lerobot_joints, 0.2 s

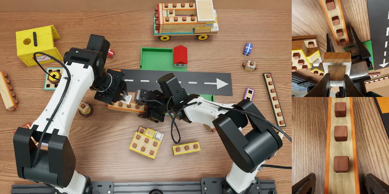R joints 34 110 49 4 -32 -35, 290 44 24, 11 70 -70, 98 -20 -4, 58. L joints -12 99 81 -71 27 -77, 293 104 156, -8 -45 -89, 91 -41 13, 17. Camera 18 44 908, 34 -2 -94, -3 -100 1
{"right_j1.pos": 33.5, "right_j2.pos": 109.6, "right_j3.pos": 49.2, "right_j4.pos": 3.7, "right_j5.pos": -32.2, "right_j6.pos": -34.7, "right_grip.pos": 61, "left_j1.pos": -12.2, "left_j2.pos": 99.4, "left_j3.pos": 81.2, "left_j4.pos": -70.8, "left_j5.pos": 26.8, "left_j6.pos": -77.3, "left_grip.pos": 18}

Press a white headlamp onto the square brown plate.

{"right_j1.pos": 31.1, "right_j2.pos": 100.7, "right_j3.pos": 48.8, "right_j4.pos": -2.2, "right_j5.pos": -33.2, "right_j6.pos": -35.3, "right_grip.pos": 62, "left_j1.pos": -13.0, "left_j2.pos": 103.8, "left_j3.pos": 83.2, "left_j4.pos": -74.4, "left_j5.pos": 19.5, "left_j6.pos": -64.6, "left_grip.pos": 3}
